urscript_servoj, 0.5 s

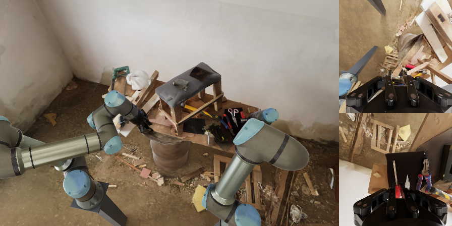R joints 66 -69 119 -161 -71 -36, 624 -441 66, 44 17 -88, -28 96 4, 16. L joints 38 -111 127 -133 -97 16, 345 120 261, 18 -42 -89, 93 36 2, 37. Camera -223 -98 1231, 57 11 -81, 19 -98 0
servoj([1.1450, -1.2088, 2.0763, -2.8067, -1.2430, -0.6302]) # right
rq_move(208) # right
servoj([0.6622, -1.9319, 2.2161, -2.3212, -1.6934, 0.2871]) # left
rq_move(147) # left

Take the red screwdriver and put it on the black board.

servoj([1.1470, -1.1492, 2.0909, -2.8826, -1.2427, -0.6299]) # right
rq_move(254) # right
